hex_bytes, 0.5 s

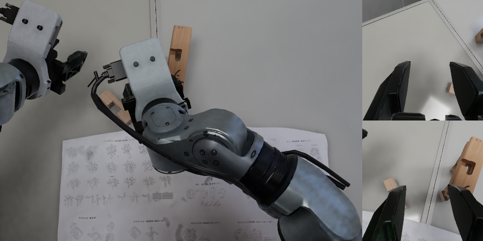R -47 593 249, -23 68 70, 95 0 31, 41. L -162 592 299, 34 64 69, 90 0 -44, 42. Camera 708, 0 95 31, 100 0 0

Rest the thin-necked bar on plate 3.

6836CB929A917D05C37A88008008008008008007B1
